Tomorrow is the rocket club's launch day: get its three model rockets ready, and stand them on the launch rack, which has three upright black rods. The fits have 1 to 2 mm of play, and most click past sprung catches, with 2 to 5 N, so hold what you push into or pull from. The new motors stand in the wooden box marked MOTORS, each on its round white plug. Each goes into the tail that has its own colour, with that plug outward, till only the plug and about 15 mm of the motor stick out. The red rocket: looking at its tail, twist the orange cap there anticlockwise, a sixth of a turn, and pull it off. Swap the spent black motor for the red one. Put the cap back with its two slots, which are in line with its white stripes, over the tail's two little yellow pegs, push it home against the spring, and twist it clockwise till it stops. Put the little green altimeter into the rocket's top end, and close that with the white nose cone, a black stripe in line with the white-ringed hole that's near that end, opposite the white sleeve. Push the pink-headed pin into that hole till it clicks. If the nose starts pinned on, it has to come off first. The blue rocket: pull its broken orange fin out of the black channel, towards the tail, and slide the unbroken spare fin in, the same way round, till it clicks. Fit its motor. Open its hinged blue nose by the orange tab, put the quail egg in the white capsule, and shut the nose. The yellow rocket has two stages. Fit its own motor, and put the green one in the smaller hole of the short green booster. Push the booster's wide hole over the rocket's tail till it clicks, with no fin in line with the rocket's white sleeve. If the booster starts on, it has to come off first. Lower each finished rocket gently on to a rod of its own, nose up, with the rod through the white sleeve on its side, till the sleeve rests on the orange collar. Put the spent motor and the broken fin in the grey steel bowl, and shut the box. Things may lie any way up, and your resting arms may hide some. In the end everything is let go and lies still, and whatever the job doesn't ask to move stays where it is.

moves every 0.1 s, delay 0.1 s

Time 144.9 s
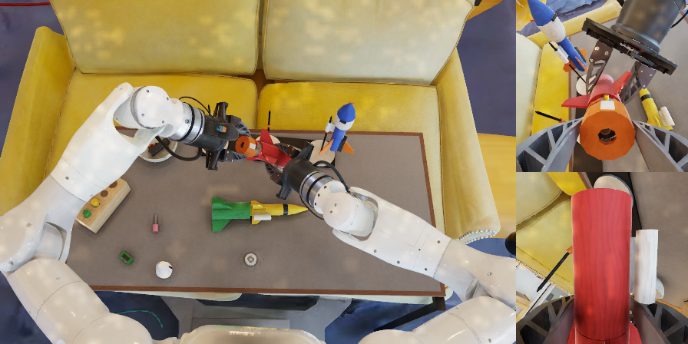C566 R506769383447549570455553429042e606711286 L492749378567573512484530406043e397709306

L504503501
L505505501
L505506501
L504505500
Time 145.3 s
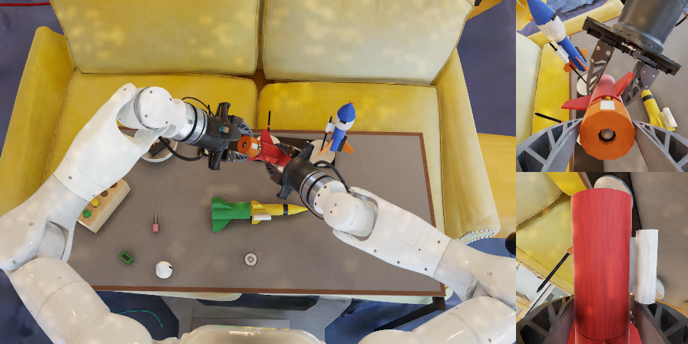C566 R506769383448549570455553429042e606711286 L493750378567573513484531406043e398710307

L504505500
L505505500
L505505500
L505506500
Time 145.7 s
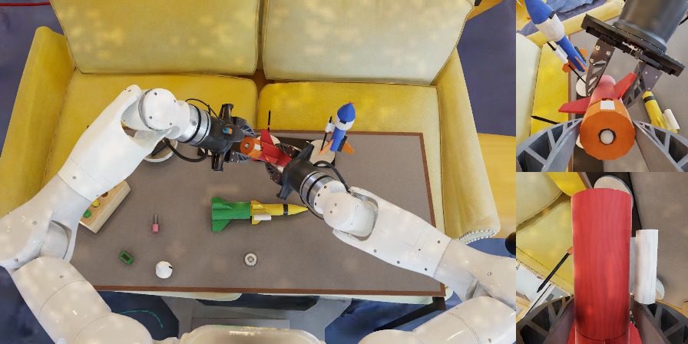C566 R506769383448549570455553429042e606711286 L495752379567573513484531406043e398710307

R499498499 L506507500
R498497499 L505506500
R495496499 L500500500
R494495498 L500500500
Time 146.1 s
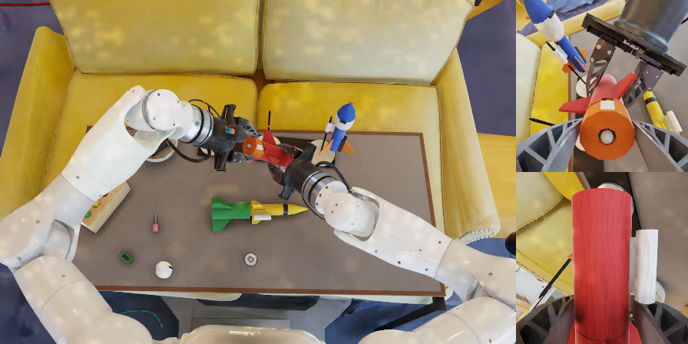C566 R508770384449550570454553429042e606711286 L496753379567573513485531406043e399711308

R494495498
R495496499
R495496499
R495496499 L501501500502502500490
R496496499 L501501500504503500490
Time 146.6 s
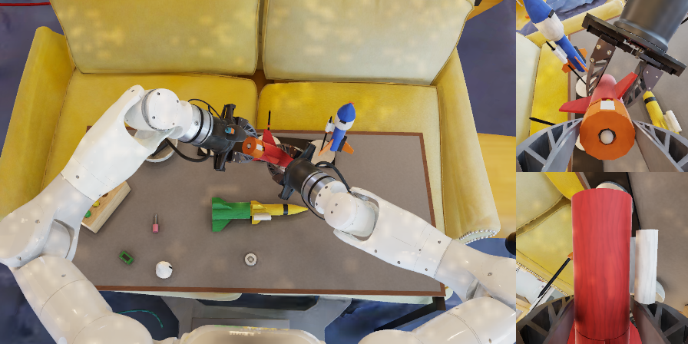C566 R507770384449550570454553429042e606711286 L496753379567573513484531406043e399711308

R495496498 L501501499506506501490
R495496498 L501501499507508502490
R495496498 L501501499509510502490
R495496498 L501501499511512502490
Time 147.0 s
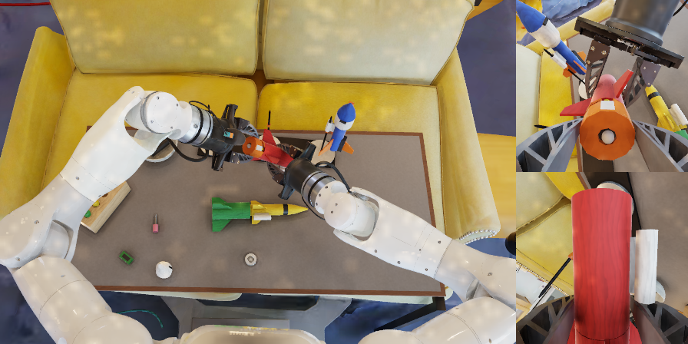C566 R508770384449549570454554429042e606711286 L496753379567573513475539411043e399711308

R495496498 L501501498513514503490
R495496498 L501500498513514503490
R495496498 L501500498513514503490
R496496498 L502501499513514503490
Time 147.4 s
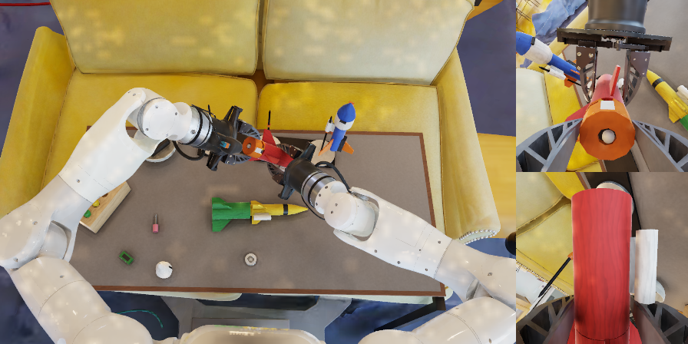C566 R507770384449549570454554429042e606711286 L495753379567573514457553427043e398710307

R496496499 L502501499512514502490
R496496499 L502500499512514502490
R495496499 L501500499513514502490
R495496499 L502500499513514502490
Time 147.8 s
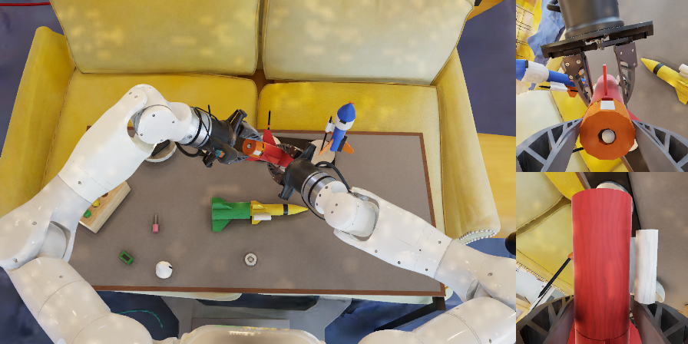C566 R508770384449549570454553429042e606711286 L496753379568572513442564449043e398710307

R495497499 L502500498512513502490
R496497498 L502501498512513502490
R496497498 L502501498513514502490
R496497498 L502501498513514502490
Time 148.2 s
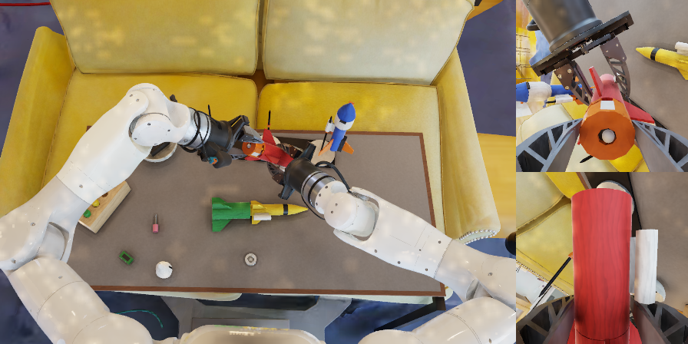C566 R507770384449549570454554429042e606711286 L495753379568572514433569474043e397710306

R495497498 L502501498512513503490
R495497498 L502501498511513503490
R496497498 L502501498509511502490
R496497499 L503501498506508501490
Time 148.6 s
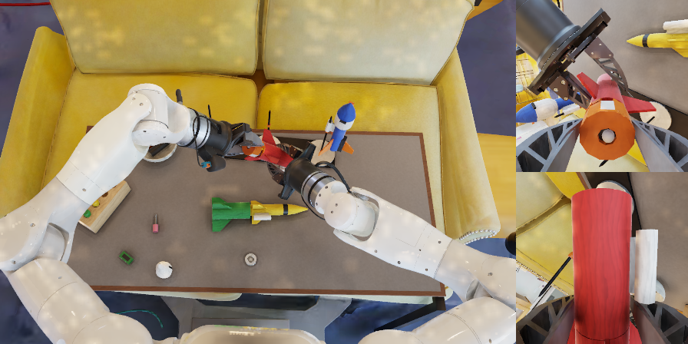C566 R507770384449549570454554429042e606711286 L495753379568572513428569500043e397710306

R496497498 L500500500500500500490
R496498498 L500500500500500500490
R496498499
R496498499
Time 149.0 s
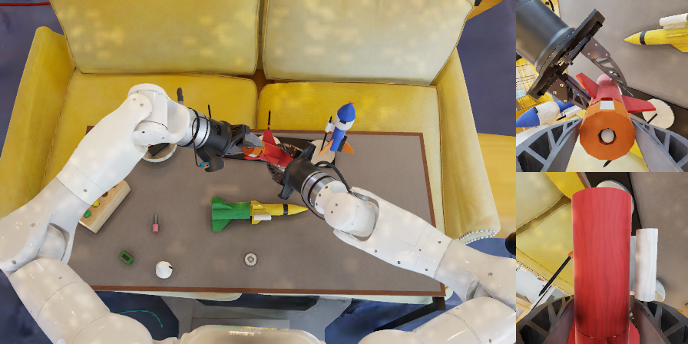C566 R507770384448549570454554429042e606711286 L495753379568572513427569504043e397711306

R497498499
R497498499
R498499499 L501500500500500500516
R500500500500500500490 L501500500500500500516
L497496499500500500513
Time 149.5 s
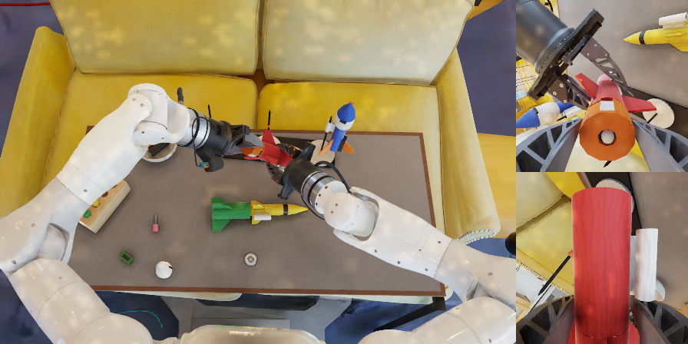C566 R507770384448549570454554429042e606711286 L495753379568572513427568505044e397711306

R505502502 L492492498
R504501502498503501490 L486485497
R504501501496504502490 L482480496499500500500
R502502499492508505490 L474489491493495503500
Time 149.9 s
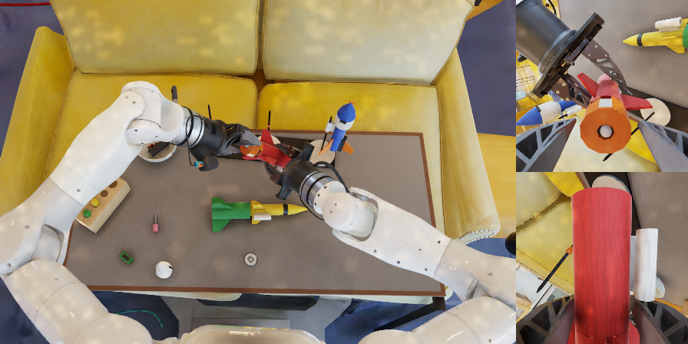C566 R506769383448549570453551428042e605711286 L492749378568572512427568505057e395708305

R502502498489511508490 L467500487487490506500
R500501497485514511490 L460517479483488508500
R501501498482517513490 L454526474482487508500
R499500497481517514490 L452534471483487508494
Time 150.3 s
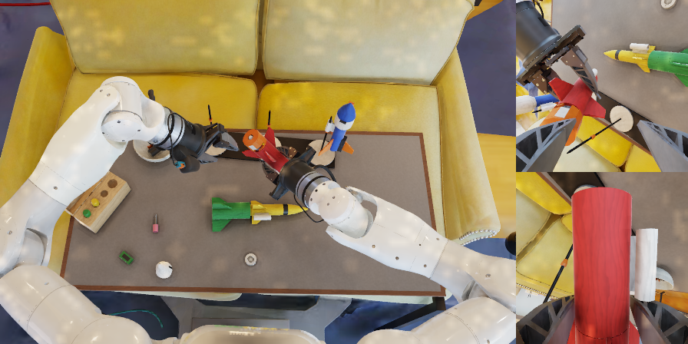C566 R505769382452554569434529431042e604714287 L477752372560580507422560481057e390704300

R500501497481517514490 L454535471484488507494
R501500498481518514490 L456538469483489507493
R501501498481518514490 L456538470484489506495
R501501498482517514490 L456538471485488505494
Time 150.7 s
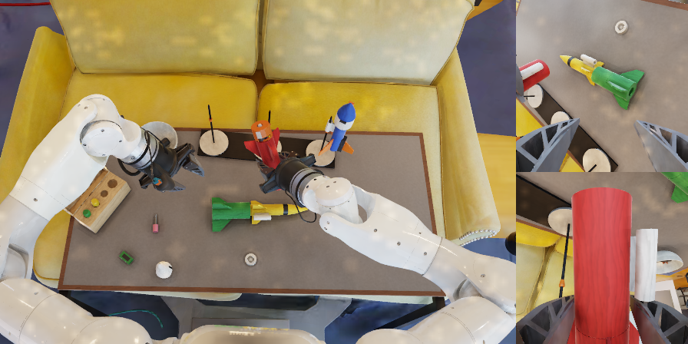C566 R504769380456562565415494447042e602717288 L458766361550587497422544456049e385703292

R501501499481517514490 L454539471485488505500
R503502500481518514490 L456538471486489505495
R502501500481518514490 L455539471486490505500
R503503498481517514490 L455539470487490504500
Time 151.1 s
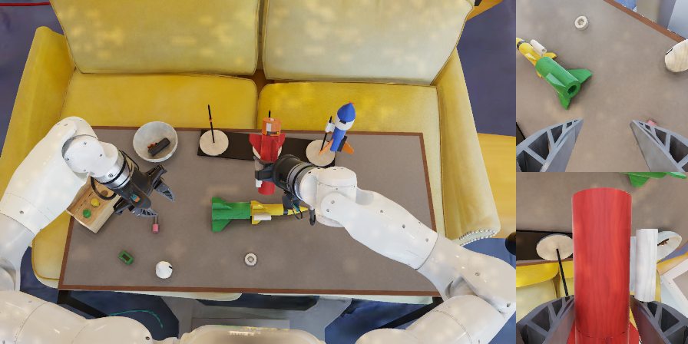C566 R503769379456569558410463476042e600721290 L439782350544589487427526436043e382704286

R502502499481517514490e494511500 L455538471488490504500
R502503498481517514490e493512500 L456537471488490504500
R501502498481517514490 L457536471489491503500
R503503498481518514490 L462531475491493503500e499500498
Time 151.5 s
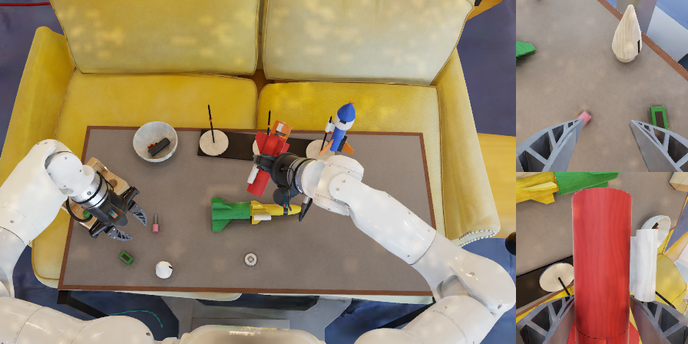C566 R503769378453573550420441511042e597724290 L421798339541589478436510424042e380705282

R502502499481518514490 L467526479493494502500e500499500
R501503498481517514490 L478516487496496501500
R501502498481517515490 L486510492498498501500
R501503497480517515490 L496504496
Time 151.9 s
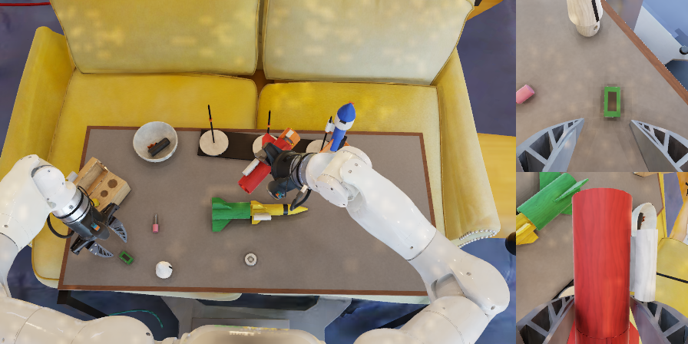C566 R502769376448574543443433547042e595727290 L409807332540588473441502419042e380705282

R501503497481517514490 L499502498
R500503497481517514490
R500503496481517514490
R500502496481517515490
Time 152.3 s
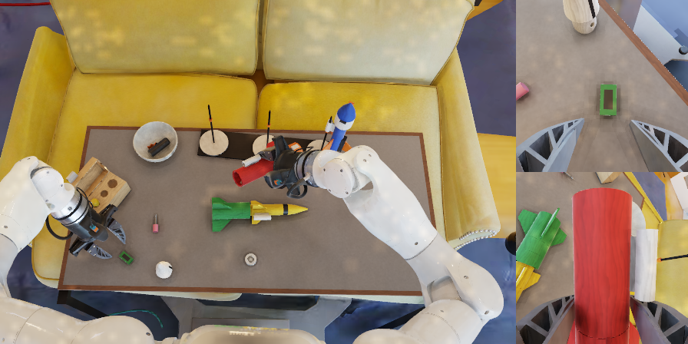C566 R501769374441573536473441576042e594731289 L408807332540588473441502419042e380706282

R499502496481517515490
R500503496484515512490
R499502496487512510490
R500501497492508507490
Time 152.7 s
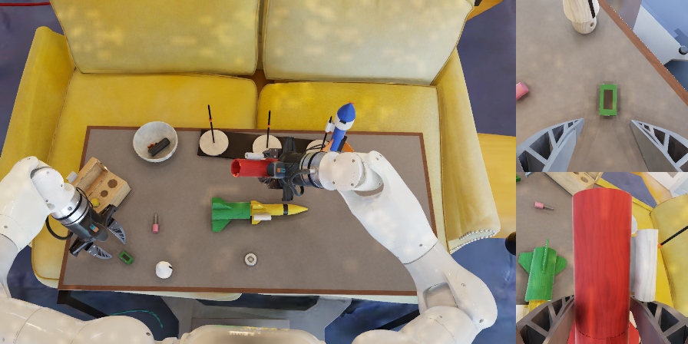C566 R500770372435568533504459591042e593735286 L408807332540588473441502419042e380705282

R500501499495505505490 Le500495503
R500501500497502502490 Le500495503
hold
R502501501
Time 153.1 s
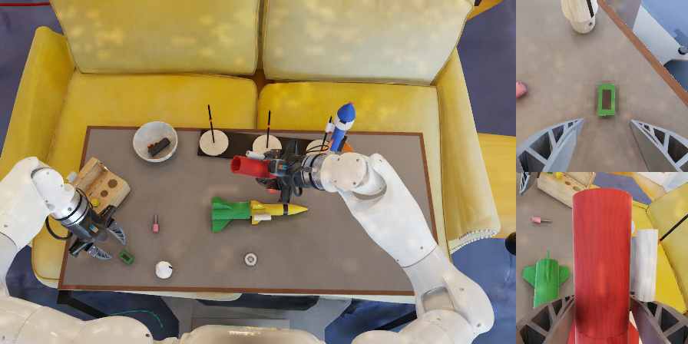C566 R500770372433566533512466593042e592737284 L408808332539588473441501419042e380705282

R502501501
R502501501
hold
hold
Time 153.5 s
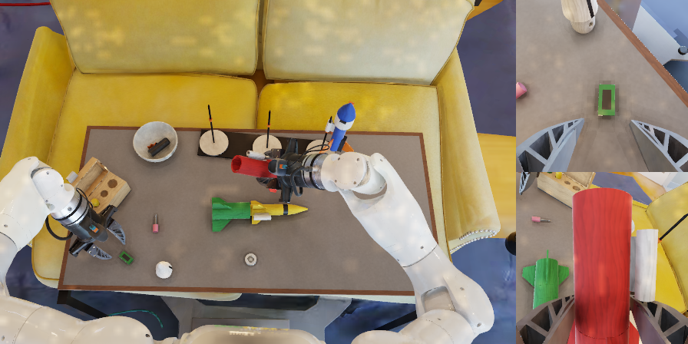C566 R500770372433567533512466593042e592737284 L408808331539588473441501419042e380704282

hold
hold
L502503499
L503506498
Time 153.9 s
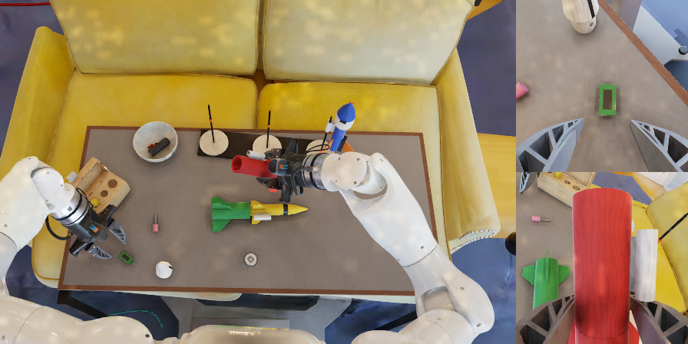C566 R500770372433567533512466593042e592737284 L408808332540588473441502419042e380704282

L504509495499500500500
L504510494
L503509495
L502507496
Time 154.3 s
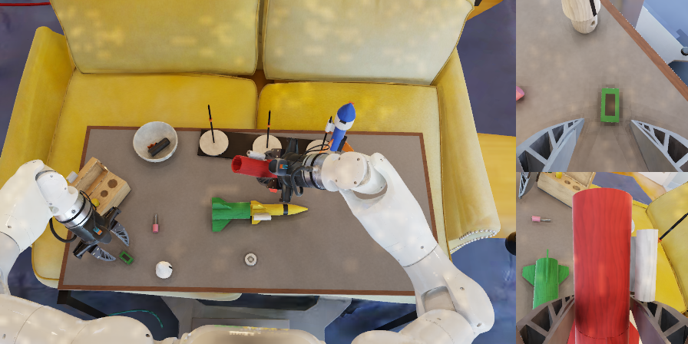C566 R500770372433567533512466593042e592737284 L410810331540587473441502419042e380705283

L502505496
L502506496
L502507496
L502507496
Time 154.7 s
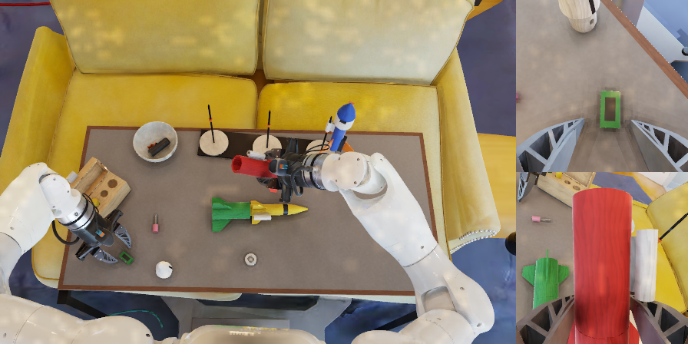C566 R500770372433567533512466593042e592737284 L411812330540587473441502419042e381706283

L501504497499500500460
L500502498499500500460
L499501498499500500473
L499501498499500500483
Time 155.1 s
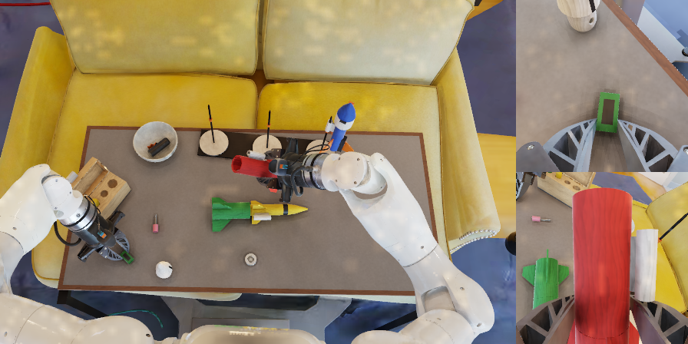C566 R500770372433567533512466593042e592737284 L411814330540587473442502419017e381706283

L499501498500500500483
L499501498500500500483
L499501498
L499501498
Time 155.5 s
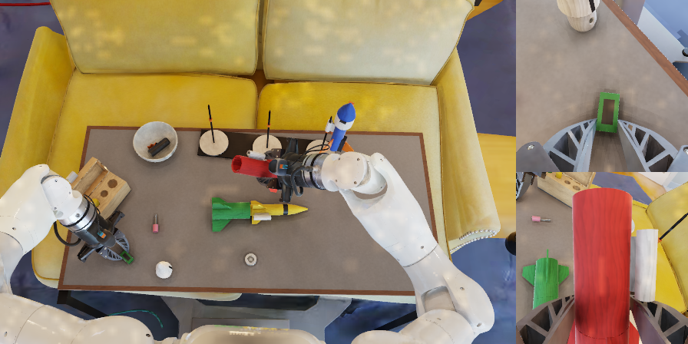C566 R500770372433567533512466593042e592737284 L411814330541587473442502419017e381706283

L499501498
L500501498
L500501498
L499501498
L499501498
L499501498
R502500497499500502490 L500495498
R503500495497501503490 L500488498
R507500493493504506490 L502478503503502500490
R509499490490505509490 L505472507507504500490
